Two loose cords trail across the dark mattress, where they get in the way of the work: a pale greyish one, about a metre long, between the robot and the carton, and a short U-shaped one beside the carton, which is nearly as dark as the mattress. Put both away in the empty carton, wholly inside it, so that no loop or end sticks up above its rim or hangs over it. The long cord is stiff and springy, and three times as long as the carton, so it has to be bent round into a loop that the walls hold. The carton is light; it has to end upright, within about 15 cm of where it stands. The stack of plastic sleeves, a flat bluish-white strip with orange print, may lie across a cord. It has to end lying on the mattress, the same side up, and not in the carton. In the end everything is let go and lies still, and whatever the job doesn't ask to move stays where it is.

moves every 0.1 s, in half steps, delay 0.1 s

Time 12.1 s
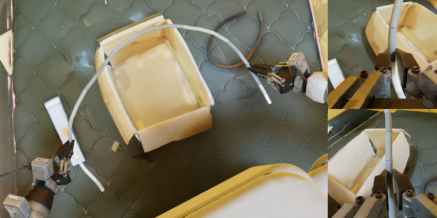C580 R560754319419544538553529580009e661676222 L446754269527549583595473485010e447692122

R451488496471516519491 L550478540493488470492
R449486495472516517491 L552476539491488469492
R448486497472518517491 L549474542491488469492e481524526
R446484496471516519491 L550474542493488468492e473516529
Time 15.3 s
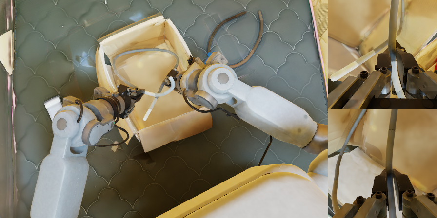C580 R504791317459588523570546446009e614732257 L490773305546577544514445582010e437727184

R489576504502502483491 L489518499502498501492
R496578494499498484491 L490514488504502502492
R496576489501496485491 L488512483504504502492
R495576488501494485491 L488506483505504504492
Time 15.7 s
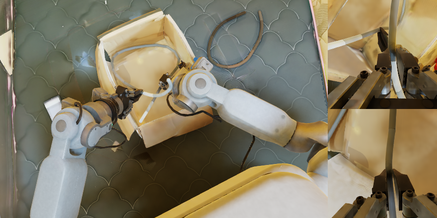C580 R502806317470592524575538446009e606735258 L488775305546577545515443581009e437727182

R493572483500494487491 L488504483505506504492
R495546491500496491491 L495502487
R494536490499496493491 L495504488502502501492
R492534494501496494491 L496502489504504502492
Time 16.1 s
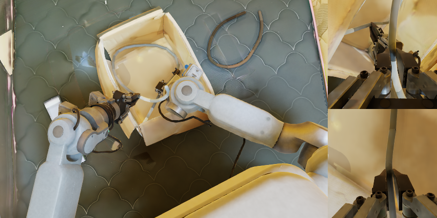C580 R502818315476594523579532448009e600737258 L487775302546576546518442579009e435725179

R494536490501496494491 L494504490
R495530491501496494491 L495502491
R495520493e493498514 L497502492502502501492
R494516495e496498518 L498502495
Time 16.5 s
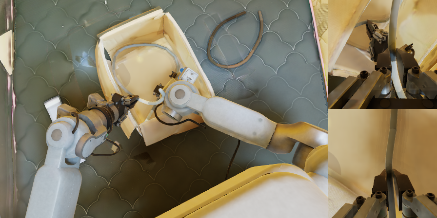C580 R501824314480595523581529450009e597737259 L486776301546576546520441578010e434724177

R495514496499498497491 L500502496
R497516496500498496491 L498500495
R495514496 L498500495502502501492
R495514496501498498491 L498502495
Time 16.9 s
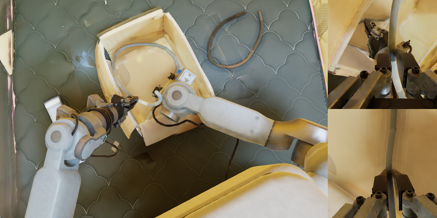C580 R501826313481596522582528450009e597737261 L485775300546576546521440577010e434724176

R495514496501498498491 L498504495
R495512496 L499502497
R497508492e497498510 L499502497
R499506493e499498511
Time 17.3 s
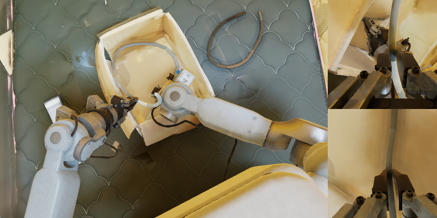C580 R500828314482596523582528451009e596737261 L485776300546576547522440577010e433723176

R500506491
R500506491
R500506491
R500506491
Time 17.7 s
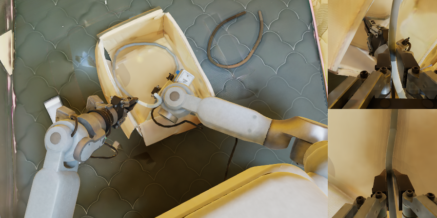C580 R500828314482595523583528451009e596737262 L485776299546576546522440577010e433723175

R499506493
R500504496
R500502496
R500502496
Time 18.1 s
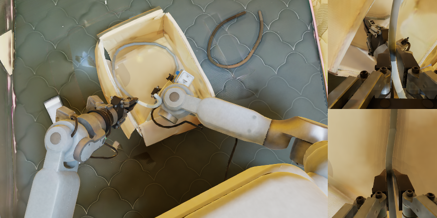C580 R500828313482596523583528451009e596737262 L485776299546576546522440577010e433723175

R500502496
R500502496
R500502496
R500502496
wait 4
R500500496498498499540
R500500496498498499540
R502498496500500500540
R503496499500500500540
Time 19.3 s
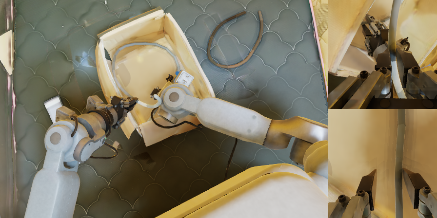C580 R500828313482596523583527452041e596737263 L485776299546576546522440577010e433723175

R503494499500498500533
R504492500501498498521e508494515
R508482497498498499508e514492516
R508470497
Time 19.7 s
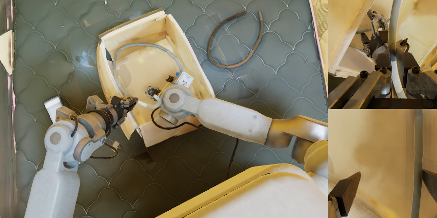C580 R501828311482596522584527452080e597736263 L485776299546576546522440577010e433723175

R512452497497498501500
R516438494493498501500
R518430504494498504500
R514426511496498507500
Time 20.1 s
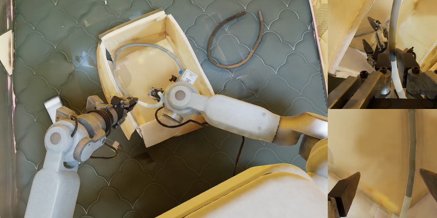C580 R504819308482597517585524453080e602735265 L485776299546576546522440577010e433723175

R511426519499500511500
R506424525501502512500
R503426530505504513500
R499426535506504516500
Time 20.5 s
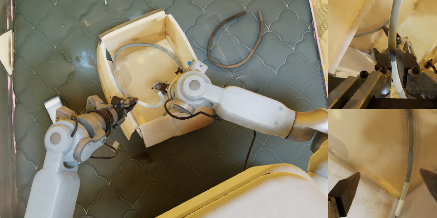C580 R505806310475596515583529453080e608732267 L485776299546576546522440577010e433723175

R499426533506504516500
R499424538507504517500
R499424535507504517500e537478511
R501426534507504517500e536478513
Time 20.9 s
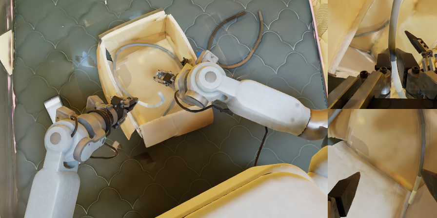C580 R505792315465592518578539452080e614729267 L485776299546576546522440577010e433723175

R499424535507504517500
R499424535507504517500
R509434536507502512500
R523444536507500508500
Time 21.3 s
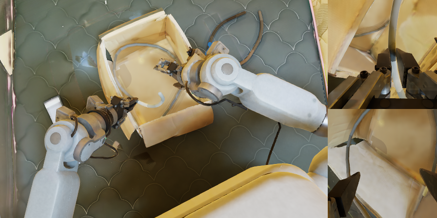C580 R504779320455587522572549452080e620725268 L485776299546576546522440577010e433723175

R540460537509498500494 L502502501
R553472537508496493494 L501502503499500502492
R563482535507494490491 L505512507497498505492
R566484539508494488494 L508520511497494510492
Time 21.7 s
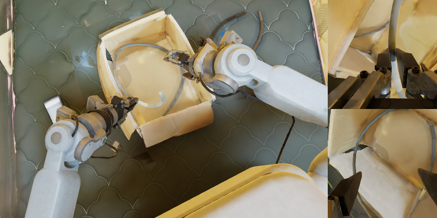C580 R512773325456587524574550456075e627720270 L485776300545577546522440577010e434724176

R567484537508494488492 L513530515494492513492
R565482536508494488495e544452519 L516534517493492514492
R567484537508494488493e542448518 L519534520493492514492
R564484538508494488495 L518536518491492513492
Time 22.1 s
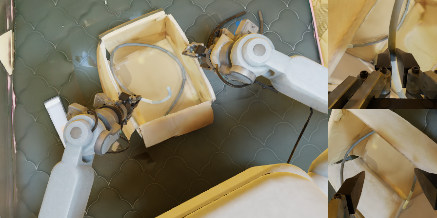C580 R526772331462589525581545462067e635712273 L487783303534582546523446581010e438728181

R563488535508496488493 L518536518493490514492
R562494533508496488495 L515538519492490516492
R557510530507500486495 L518538518490492515492
R551524527505506485500 L516538521493490514492
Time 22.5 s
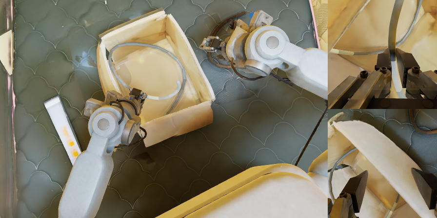C580 R538772336469591528586539466060e641705274 L491790306521588542523453585010e445732189

R547540518505508485495 L513538520493490514492
R546548516505510485500 L514540518490490515492
R541554511503510486495 L513538520492492516492
R540554513503510484500 L514538518493492514491
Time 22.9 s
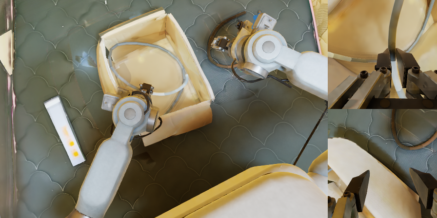C580 R547781340481593533587531463055e641705273 L494797310508592539521460589010e451735198

R542554514503512484500 L509542513491494513491
R540552513503512486500e488510505 L506544510489496513491e506494552
R540550518503510484495e488510507 L502546505489498513491e498490550
R541548520503510484495 L497544505489500513491
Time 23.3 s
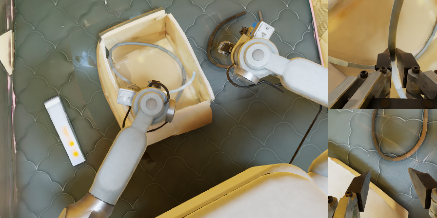C580 R556793342495593535587522456052e639708273 L496806313498594533521468593010e456735207

R539550517503512486494 L496544503490500511491
R542550518505512485500 L493544501490500511491
R540550518505510485500 L486544497490500511491e498488537
R541550516503510484500 L482542496490500511491e492486539
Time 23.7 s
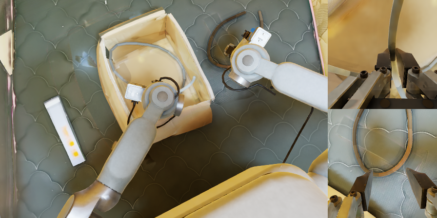C580 R564804344508592538586513450046e635712273 L496815312492596526523476594010e459735214

R540548518503512484495 L477540498491500513491
R536542518504510487495 L483536498493500510491
R526528515503506490500 L487526498495500506491
R522522513502506492500 L487520500495500506491e494488526
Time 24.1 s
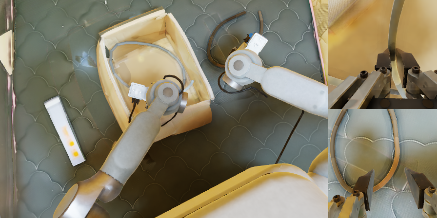C580 R572814346519590538583505445042e630717272 L493822311485597520524484596010e459733219

R517516515503506495500 L490516502496500505491e490486531
R516514512503506495500 L488512505497500505491
R514510513503504495500 L491510505
R508508511 L494508504498500504491
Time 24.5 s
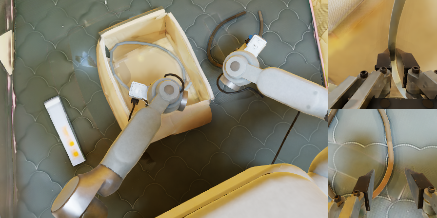C580 R575819347525589538582502442042e627719273 L492826311482597517524488596010e458731223

R508502511 L495506502e491488518
R505502512504502497500 L495506502e488486521
R507504512 L489506504500502504492
R506506510501504498500 L489506504
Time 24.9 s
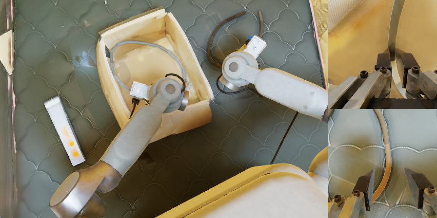C580 R577821347527588539581501442042e626720273 L492828310481597516524489596010e458730226

R507502512 L494504504498500504492
R502496510e497496512 L496502505
R500494509e499494511 L497500505e493492510
R501492512 L496498505e491492509
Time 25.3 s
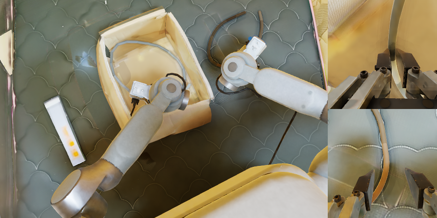C580 R578822347528588538580500440042e625720273 L491829310480597515525491596010e458730227

R501492512 L493496505
R501492512 L496498505
R500492509
R499494506
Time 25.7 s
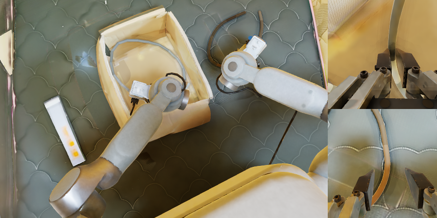C580 R578822348528588538580500440042e626720274 L490828310479597515525490596010e457729228

R500496504
R499498502
hold
hold
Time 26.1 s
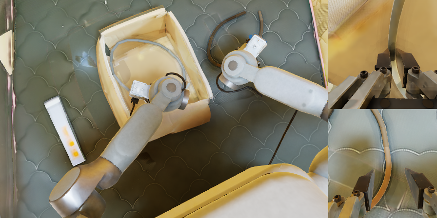C580 R578821349528588539580500440042e626719274 L490828311480597515525490596010e457729228

hold
R503510504501498498500
R506518510
R513538515500494500500
R516552521500490500500
R523554518499492497500 L500500500500500500540e488490510
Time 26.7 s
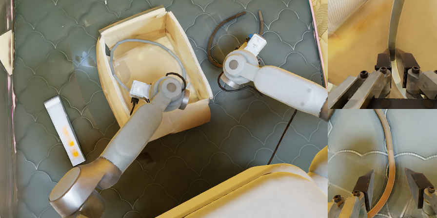C580 R579826352526588541582501443042e625720274 L491828311480597515525490596010e457729228

R521550517499494497500 L500500500500500500540e486490511
R514536513498496499460 L494498499501502503540
R512524508498498499460 L498500495500500500540
R503514504500500500470 L503500495498500499536
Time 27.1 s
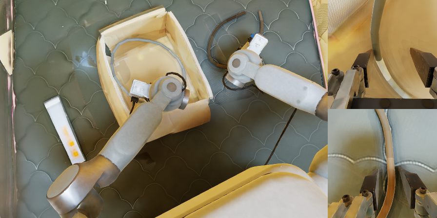C580 R582834356526588541584500446019e622721275 L490828311479596516525490596054e456728229

R501510498500500500490 L503498495498502499524
R499508497500500500490 L501496498500504500510
R499508497500500500490 L501496498e484488510
R499504497 L503492499501504498500e480486510
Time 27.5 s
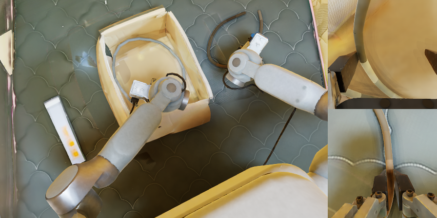C580 R583834356526587541584501446009e622721275 L491828310480597515526490596084e455727229

R498500499 L500486504503506499500
R492480503500498504490 L505472504506512496500
R487460505500496509490 L509458504509516491500
R485438508499496511490 L510440507514516489500
